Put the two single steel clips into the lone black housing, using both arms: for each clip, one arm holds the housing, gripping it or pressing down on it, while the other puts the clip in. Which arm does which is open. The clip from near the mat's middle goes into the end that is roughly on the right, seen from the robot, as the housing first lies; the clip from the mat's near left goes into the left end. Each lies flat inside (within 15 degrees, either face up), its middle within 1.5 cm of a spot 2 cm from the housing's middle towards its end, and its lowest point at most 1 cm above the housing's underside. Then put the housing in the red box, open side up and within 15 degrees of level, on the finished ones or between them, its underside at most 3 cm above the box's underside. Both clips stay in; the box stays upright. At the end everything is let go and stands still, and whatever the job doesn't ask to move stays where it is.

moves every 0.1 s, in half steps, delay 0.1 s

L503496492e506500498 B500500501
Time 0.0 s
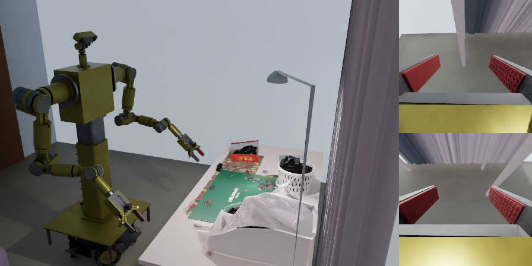C520 R424756616567568472461500408085e292696664 L502754812569568475463504407084e374696867 E500536

R504496500 L513484467496506500500e522500496
R504496499 L520470436492512501500e542498492
L526454408491516504500e564494487
L526436382488522503500e581490483
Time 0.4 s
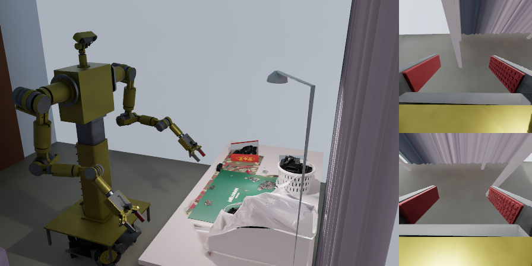C520 R425756617567568472461500408084e292696664 L504750803566568469458500409084e379695866 E500536

L525418363488530503500e596482481
L514408352491534504500e608472479
L501392347492540501500e615462476
L485386349496546501500e618450477
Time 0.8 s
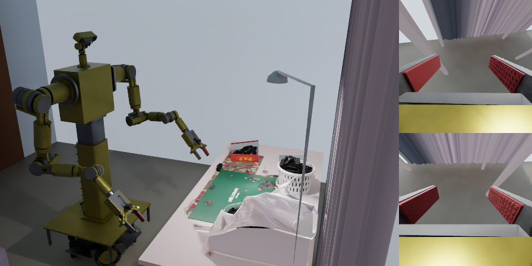C520 R425756617567568472462500408084e292696664 L506732770552568448435492425084e401689861 E500536

L469380362500548500500e621436475
L454378378504552499500e618424477
L438384400508554499500e612414479
L431390424512552497500e605404482
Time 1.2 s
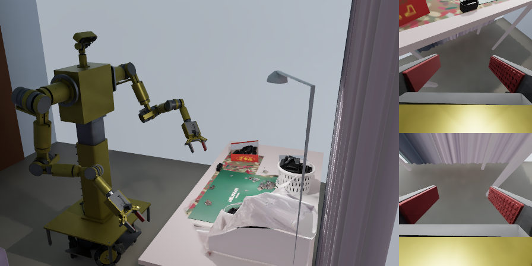C520 R425756617567568472462500408084e292696664 L496712746531570435414492450084e422678857 E500536

L426400450515550494500e594400486
L425410474517548495500e582396489
L429422494517546495500e570396491
L435430511517540495500e557402497
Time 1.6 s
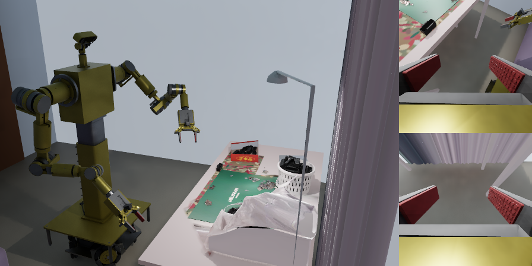C520 R425756617567568472461500408084e292696664 L476691737505578438401498490084e442655854 E500536

L445442524517534495500e544408497
L455450527516530496500e534418499
L465460527514524497500e525432499
L476470520510516498500e517450500
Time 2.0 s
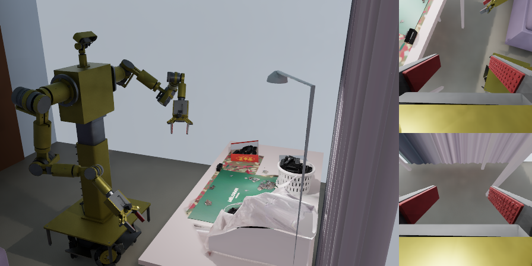C520 R425756616567568472461500408084e292696664 L465682742493585448401500513084e450640853 E500536

L487482512506508498500e509470501
L498492505e503488503
L503496501
L502496499
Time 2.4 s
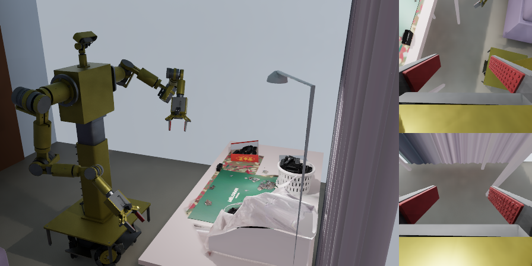C520 R425756616567568472461500408084e292696664 L463680744492587451401501517084e451635853 E500536

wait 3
R504498505502500499500e504500500
R517494517508502499500e516500496
R533490534516506498500e530500490
R551482551523508499500e546498486
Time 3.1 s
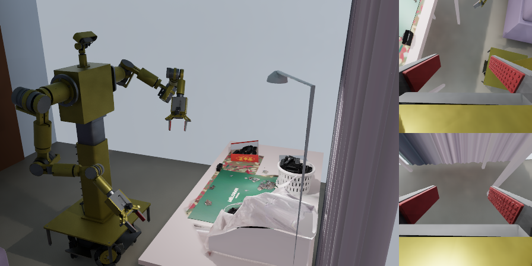C520 R426755618567569473460504409084e294696663 L464680744492587451401501517084e451635853 E500536

R564472567530508499500e562496482
R572460583534508499500e572492480
R571454596536510503500e582486478
R570442605537510507500e591478474
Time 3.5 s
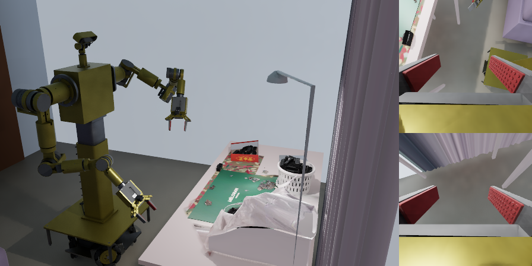C520 R439749634565574485453525416084e307695659 L464680744492587451401501517084e452635853 E500536

R563434613536508509500e598470471
R552428613533510513500e601462472
R535424609527510519500e604452473
R519420600522508521500e604442475
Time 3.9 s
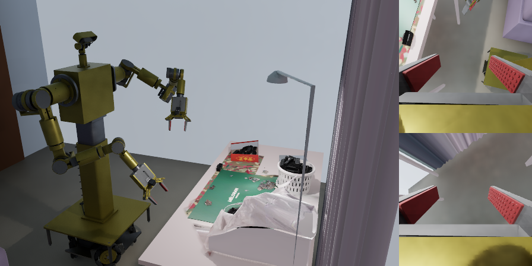C520 R450735660555583503441541431084e330686653 L464680744492587451401501517084e452635853 E500536

R502418585513510523500e598436476
R484420567506514526500e595428479
R471420546497514525500e589420481
R464420523490516523500e581416482
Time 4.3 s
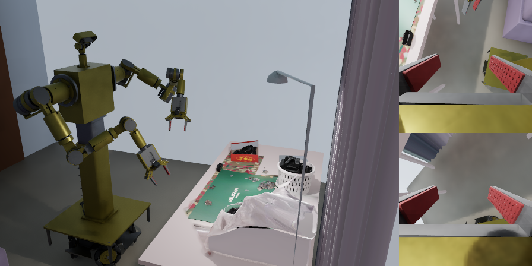C520 R447719676538592504426533441084e349672649 L464680744492587451401501517084e452635853 E500536

R458422504485520521500e573414488
R455422486480520519500e563416492
R454424471476520516500e555418493
R457424463474522510500e545422495
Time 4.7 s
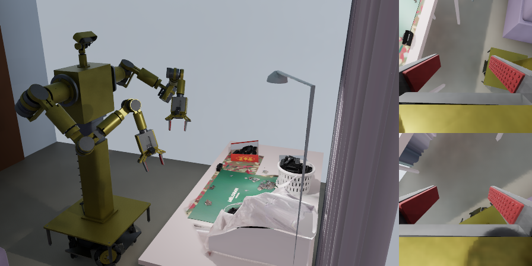C520 R438705675524596488415515449084e362657646 L464680744492587451401501517084e451635853 E500536

R462428459473520507500e538430498
R466436460476518505500e530438499
R473446466480516504500e522450500
R483458474484512502500e516464502
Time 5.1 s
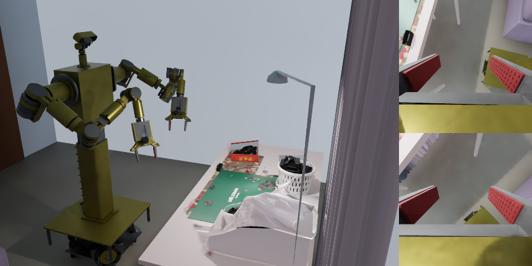C520 R429690665515593466407501463084e370643646 L464680744492587451401501517084e451635853 E500536

R490476487491506499500e509480501
R496490495e501494497
hold
hold
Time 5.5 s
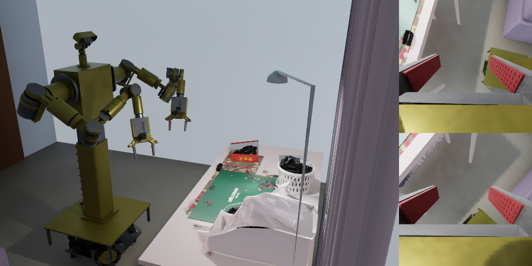C520 R427687664514592463406500465084e372639646 L464680744492587451401501517084e452635853 E500536

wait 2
B505501501
B510503503
B514504503
B517506503
B518507503
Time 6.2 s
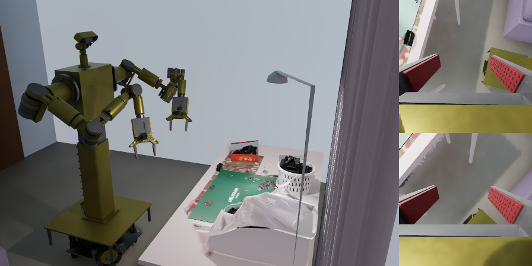C520 R430687664514592463406500465084e374639646 L466680743492587451401501517084e454635853 E500536

B518507504
B518507504
B518507503
B518507503
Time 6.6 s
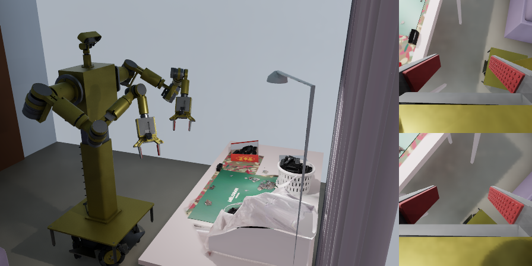C520 R436687664514592463407500464084e380639646 L471680744493587451401501516084e458635853 E500536

B518507504
B518508504
B518508504
B518508504
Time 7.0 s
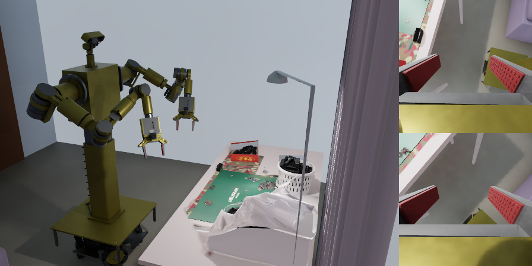C520 R441687665514592463407500463084e385639646 L476680745493587451401501515084e463635854 E500536

B518507503
B518507503
B518507504
B518507504
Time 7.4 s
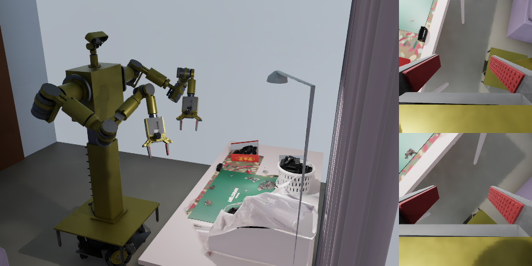C520 R446687665515592463407500463084e390639646 L481680745493587451401501515084e466635855 E500536

B518507504
B518507504
B518507503
B518507503
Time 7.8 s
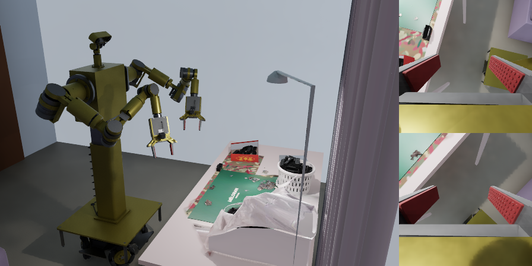C520 R452687666515592463407500462084e396639646 L486680746494587451401501514084e471635855 E500536

B518507503
B518507504
B518507504
B518507504
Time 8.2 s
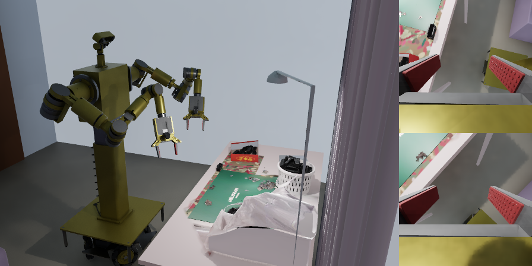C520 R458687666515592463408500462084e403639646 L491680747494587451401501513084e475635856 E500536

B518508504
B518508504
B518508503
B518507503
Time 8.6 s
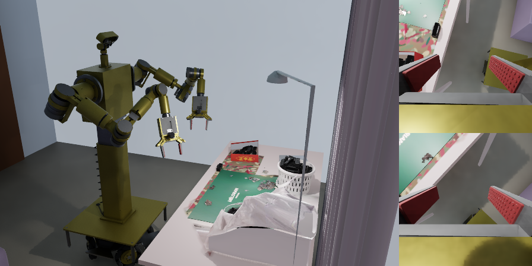C520 R464687667515592463408500461084e408639646 L496680748494587451401501513084e480635857 E500536

B518507504
B518507504
B518507504
B519507504
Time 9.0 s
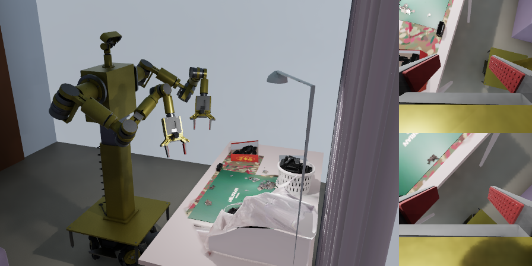C520 R469687668516592463408500460084e414639647 L501680749495587451401501512084e484635857 E500536

B519507503
B519507503
B518507503
B518507504
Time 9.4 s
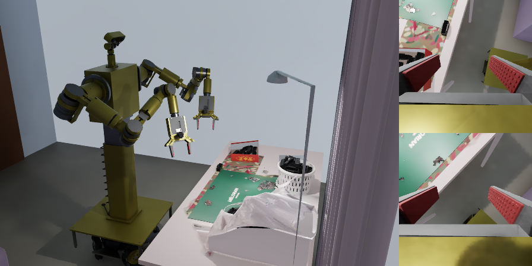C520 R474687668516592463408500460084e419639647 L506680749495587451401501511084e488635858 E500536

B518507504
B518507504
B518507504
B518507504
